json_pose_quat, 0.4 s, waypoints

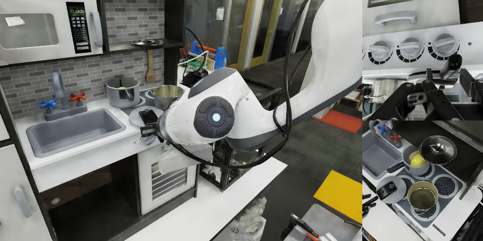R 563 194 17, 80 -22 -55, 27 96 0, 43. Camera 87 522 377, 65 -58 -49, -65 -76 4
{"arm": {"position": [0.563, 0.194, 0.017], "rotation": [0.468, 0.121, 0.873, -0.064], "gripper": 0.043}}

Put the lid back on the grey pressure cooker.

{"arm": {"position": [0.564, 0.194, 0.017], "rotation": [0.468, 0.121, 0.873, -0.063], "gripper": 0.000}}
